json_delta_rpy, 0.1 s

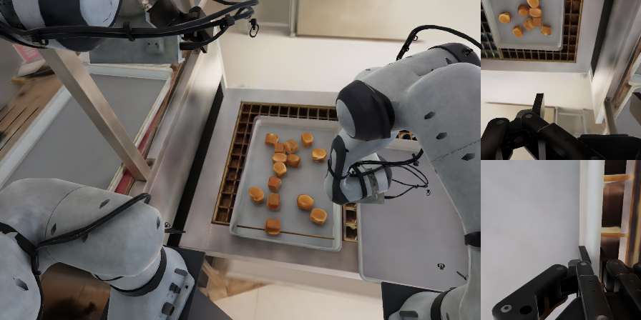R 438 -232 -286, -3 -22 -98, 0 98 -22, 12. L 349 241 397, 46 -2 -89, -3 100 -4, 88. Camera -106 7 719, 54 19 -82, 19 -98 -10

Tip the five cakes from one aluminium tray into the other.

{"right": {"position": {"x": 0.0, "y": 0.6, "z": -3.8}, "rotation": {"roll": -0.1, "pitch": 0.1, "yaw": 0.0}, "grip": 0.00}}
